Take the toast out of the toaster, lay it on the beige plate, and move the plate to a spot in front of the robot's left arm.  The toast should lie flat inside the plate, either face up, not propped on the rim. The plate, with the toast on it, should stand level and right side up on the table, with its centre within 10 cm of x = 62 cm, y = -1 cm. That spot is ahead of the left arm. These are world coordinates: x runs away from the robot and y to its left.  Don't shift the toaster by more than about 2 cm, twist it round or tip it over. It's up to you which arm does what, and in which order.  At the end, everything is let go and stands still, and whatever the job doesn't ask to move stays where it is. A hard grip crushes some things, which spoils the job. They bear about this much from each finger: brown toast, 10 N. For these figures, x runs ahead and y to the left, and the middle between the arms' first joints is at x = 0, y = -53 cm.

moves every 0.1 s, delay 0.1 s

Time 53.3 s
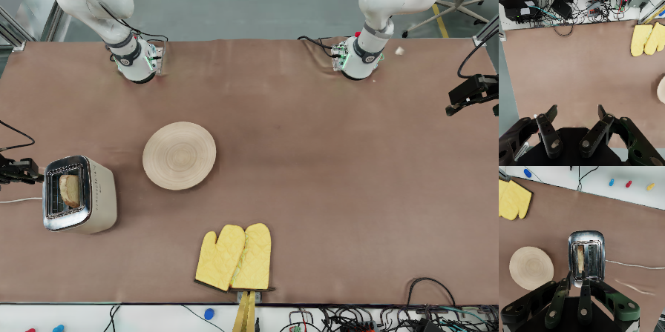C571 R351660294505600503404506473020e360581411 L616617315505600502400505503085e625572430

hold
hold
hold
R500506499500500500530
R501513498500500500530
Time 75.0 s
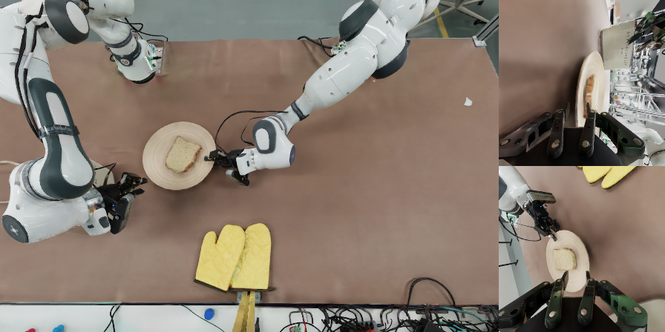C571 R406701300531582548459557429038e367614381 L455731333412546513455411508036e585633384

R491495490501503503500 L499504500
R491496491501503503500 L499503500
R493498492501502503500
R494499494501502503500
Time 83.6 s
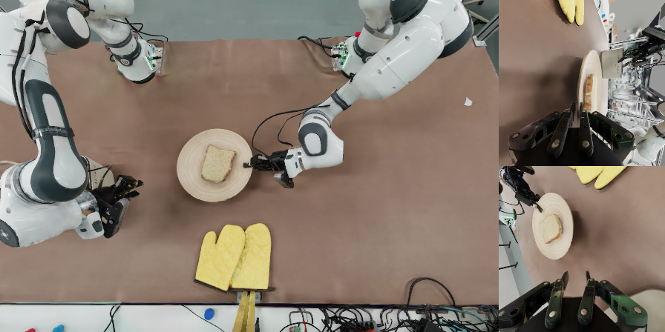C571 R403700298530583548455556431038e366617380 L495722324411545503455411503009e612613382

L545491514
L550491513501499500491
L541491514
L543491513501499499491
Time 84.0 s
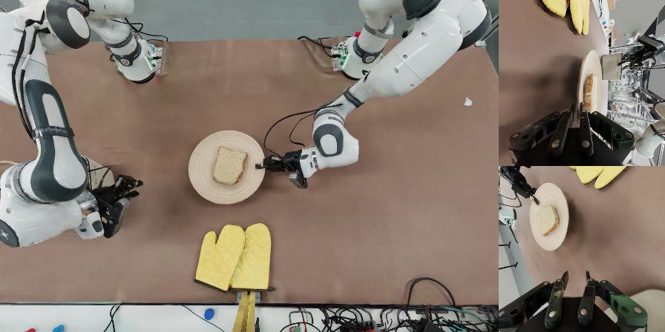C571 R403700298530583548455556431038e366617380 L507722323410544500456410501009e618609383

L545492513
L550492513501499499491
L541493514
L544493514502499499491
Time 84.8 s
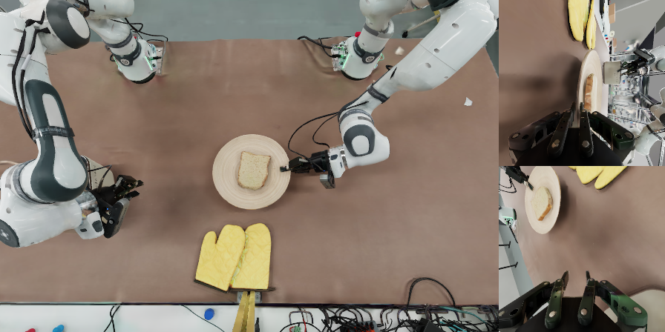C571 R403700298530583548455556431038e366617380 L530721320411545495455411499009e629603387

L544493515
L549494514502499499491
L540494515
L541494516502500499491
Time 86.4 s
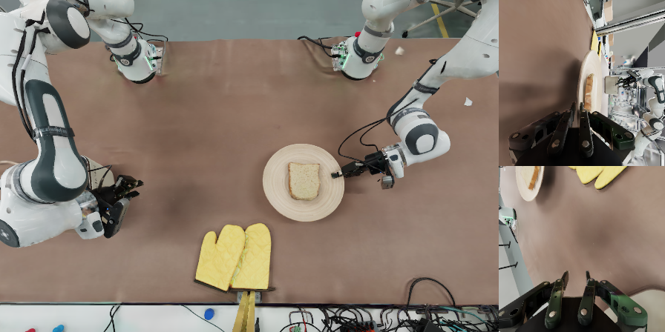C571 R403700298530583548455556431038e366617380 L578720313412544481457410494009e645596395

L539495520503502499491
L544495519503501499491
L535495519503501499491
L537495518503501499491
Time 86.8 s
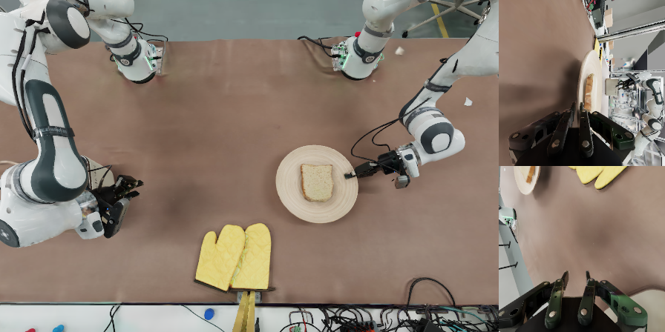C571 R403700298530583548455556431038e366617380 L590720312413544479457410493009e649595397

L538495517503501499491
L542495516504501500491
L534495515504501500491
L536495513504501500491
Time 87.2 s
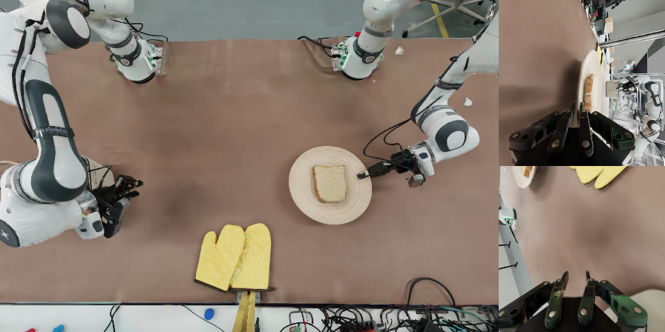C571 R403700298530583548455556431038e366617380 L602720312414544476456410492009e652595398

L537496513504501500491
L541496512504500500491
L532497513505501501491
L534498512505500501491
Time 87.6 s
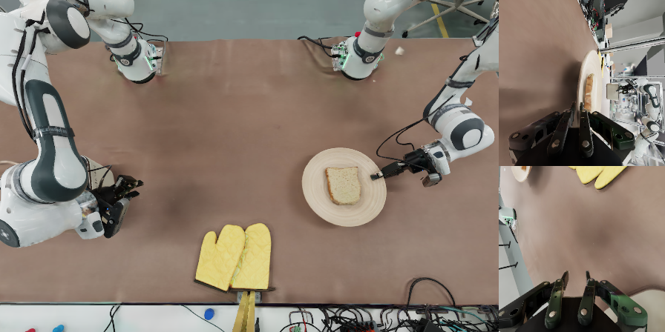C571 R403700298530583548455556431038e366617380 L614719310415544473456411492009e655595400

L536499512506500501491
L541500510506500501491
L532501511506501501491
L534502510506500502491
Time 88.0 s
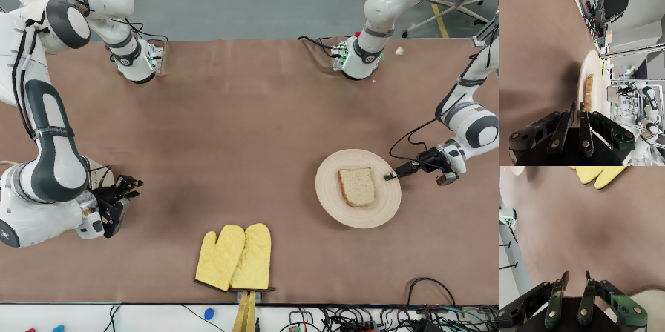C571 R403700298530583548455556431038e366617380 L626718310416545470455411492009e658595401

L536503510506500502491
L541503509506500502491
L532503510506500502491
L534505510507500502491
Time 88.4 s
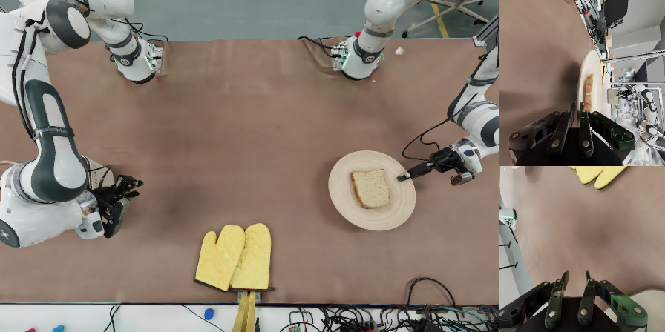C571 R403700298530583548455556431038e366617380 L637718308417545468456411491009e662597402

L535506510507500502491
L532506510507500502491
L529513510506501503491
L523518510506501503491
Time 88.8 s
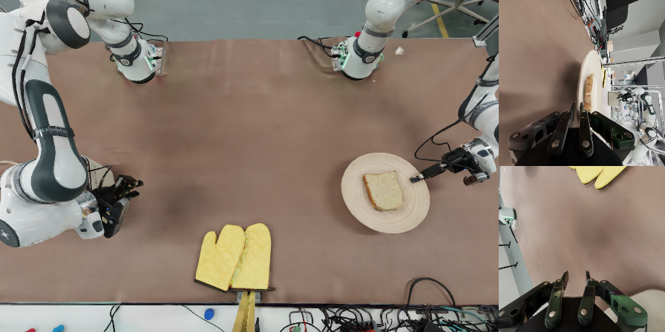C571 R403700298530583548455556431038e366617380 L648718307418545465456411489009e665600402

L516521511506502503491
L509522512506502502491
L504521513506503502491
L501518513506503502491
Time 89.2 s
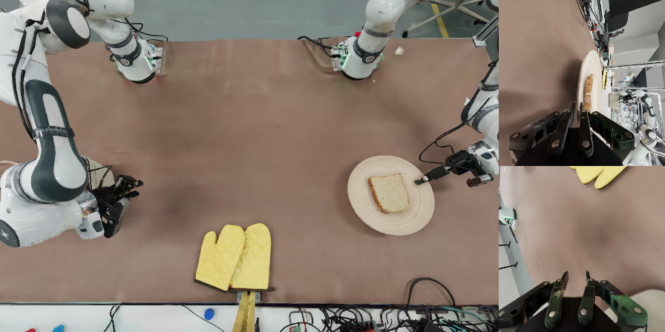C571 R403700298530583548455556431038e366617380 L654723306418545464457411488009e669604400

L500516514505503502491
L500515514505503501491
L500512515505503501491
L500512515505503501491
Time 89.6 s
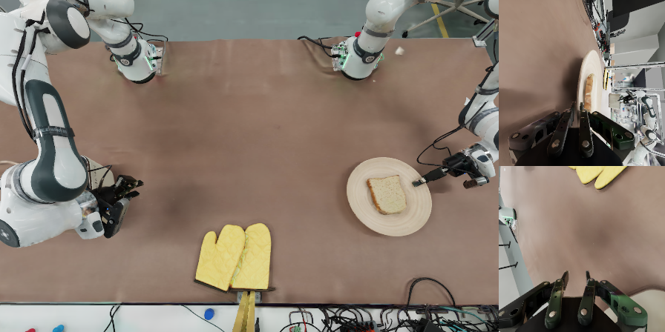C571 R403700298530583548455556431038e366617380 L654727306418544464458410487009e670607399

L500512515504503500491
L499513515504503500491
L499511515504503500527
L499509515504503500527
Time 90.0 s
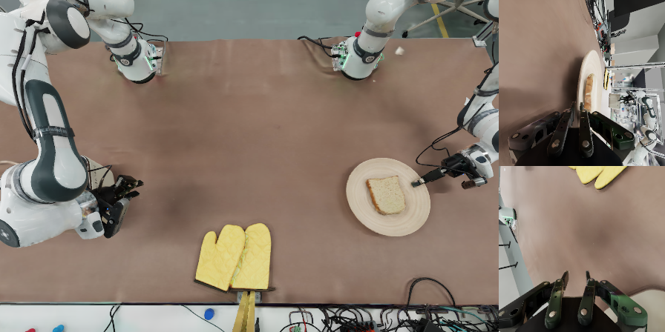C571 R403700298530583548455556431038e366617380 L654729306417544465458410487009e671608398

L500508514504503500527
L500507514504503500516
L499508515504503500500
L500508515504503500500
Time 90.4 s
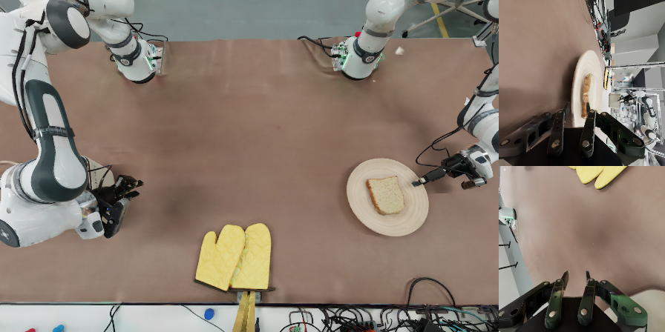C571 R403700298530583548455556431038e366617380 L654729306417544465458410487036e671609398

L500507512504502500500
L499504508503500500500
L499501504
L498500502
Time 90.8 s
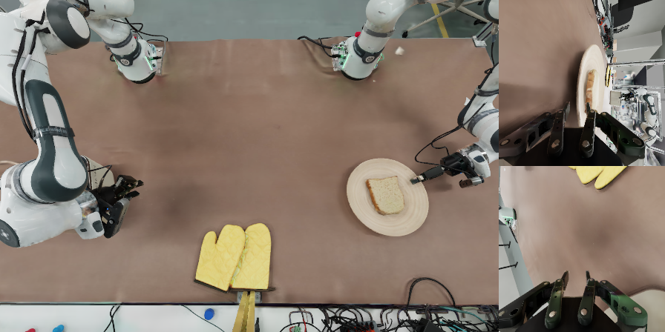C571 R403700298530583548455556431038e366617380 L655731309416545468458411486036e672609398

L498499501
L498499501
L499499500
hold
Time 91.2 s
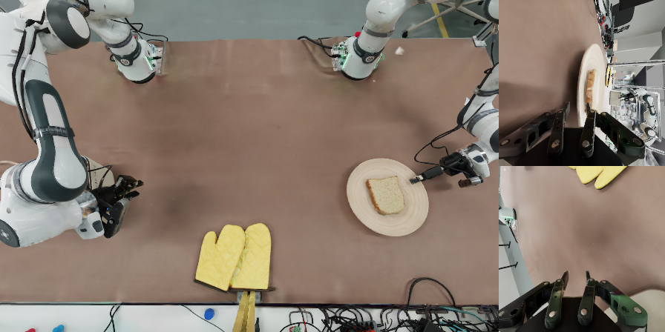C571 R403700298530583548455556431038e366617380 L654731310416545468458410485036e672609398

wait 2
L506495503
L512492505
L524486510
L533481515501500500500
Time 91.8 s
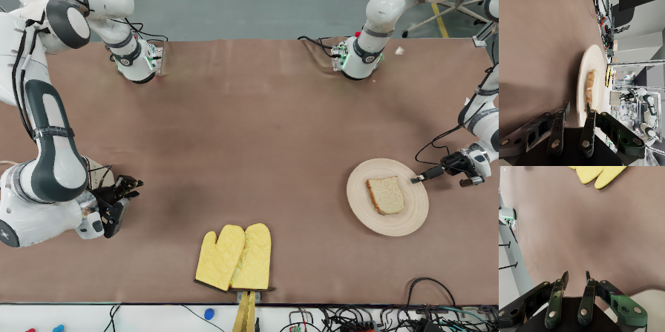C571 R403700298530583547455556431038e366617380 L656730310417545468457411485036e672609399

L530481515
L531471514
L531463513
L528456510
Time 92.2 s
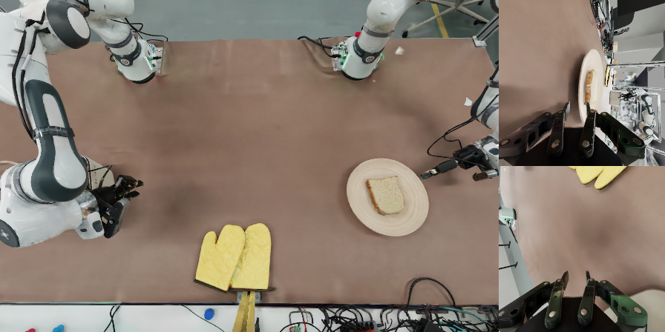C571 R403700298530583547455556431038e366617380 L665724314417546468457411483036e673605403

L526451508
L520460505
L514470504
L507484502
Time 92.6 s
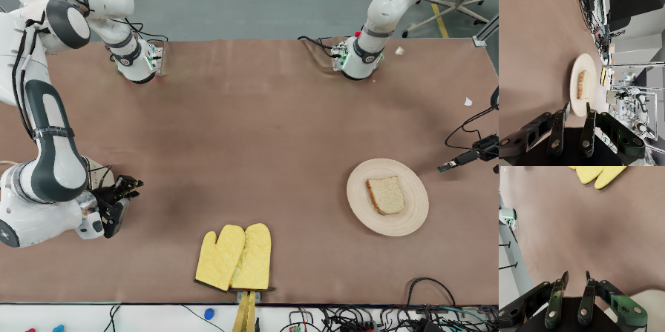C571 R403700297530583547455556431038e366617380 L672711317417546468457411483036e673600408

L503493501
L501498500
hold
hold
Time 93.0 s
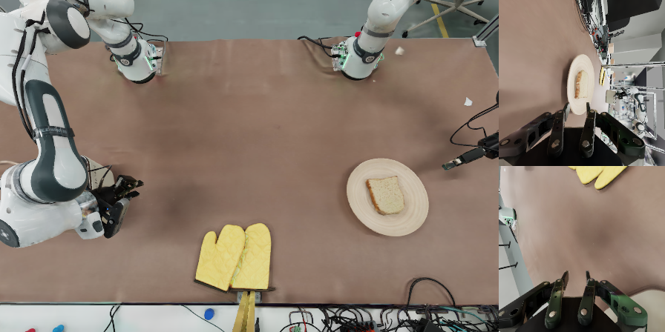C571 R403700297530583547455556431038e366617380 L673708318417546468457411484036e672598409

L502501499
L502501497
L502502497
L501502497
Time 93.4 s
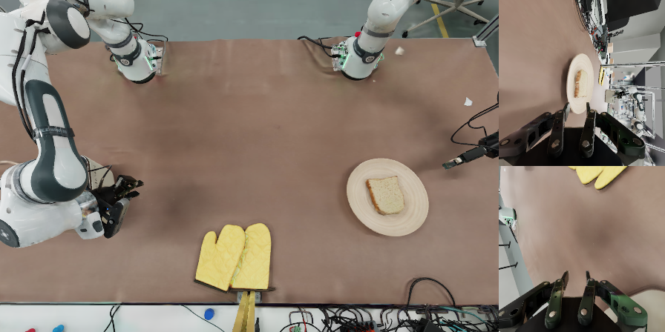C571 R403700297530583547455556431038e366617380 L674708318417545468458411484036e672598409

L500503497
L500502499
L500502500
L501500500
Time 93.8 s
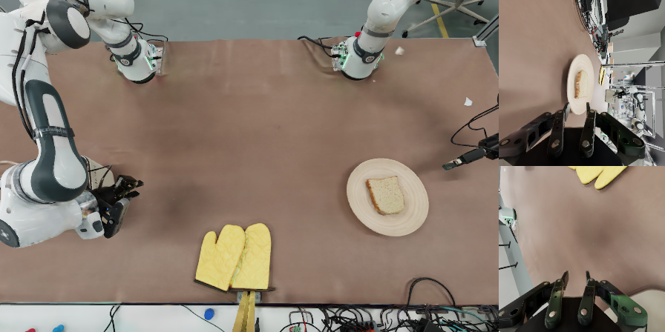C571 R403700297530583547455556431038e366617380 L674709317417545469458411484036e672599408

hold
hold
hold
hold
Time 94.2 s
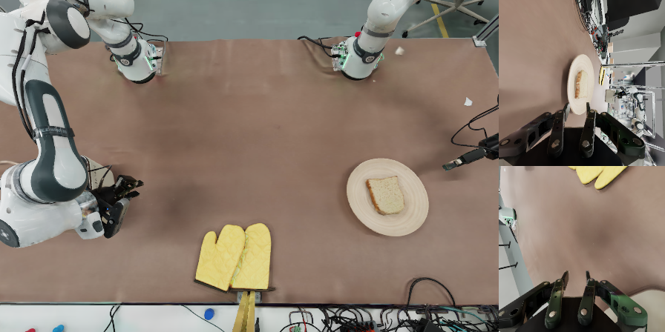C571 R403700297530583547455556431038e366617380 L674709317417545469458411484036e672599408

hold
hold
hold
hold
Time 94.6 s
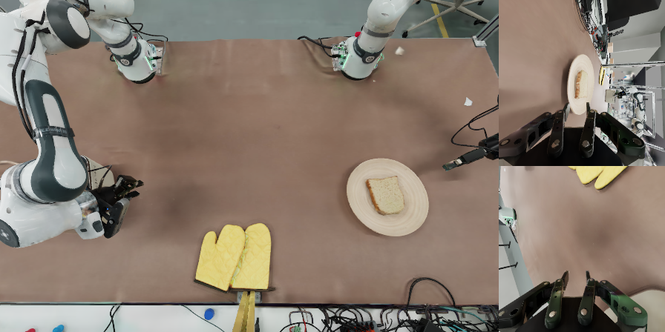C571 R403700297530583547455556431038e366617380 L674709317417545469458411484036e672599408

hold
hold
hold
hold
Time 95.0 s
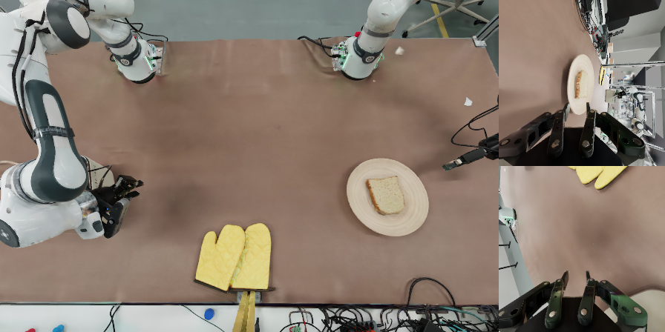C571 R403700297530583547455556431038e366617380 L674709317417545469458411484036e672599408

done
